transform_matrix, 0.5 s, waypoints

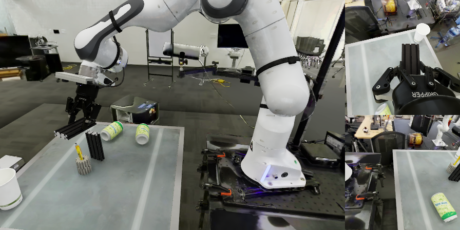R 700 28 202, 18 53 -83, 96 -29 3, 61. Camera 287 593 573, 9 -88 -47, -99 -11 1
matrix: 0.222 0.958 0.182 0.700 0.799 -0.286 0.529 0.028 0.559 0.027 -0.829 0.202; gripper: 0.061

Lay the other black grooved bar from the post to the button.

matrix: 0.226 0.959 0.173 0.703 0.813 -0.284 0.508 0.026 0.536 0.026 -0.844 0.180; gripper: 0.021
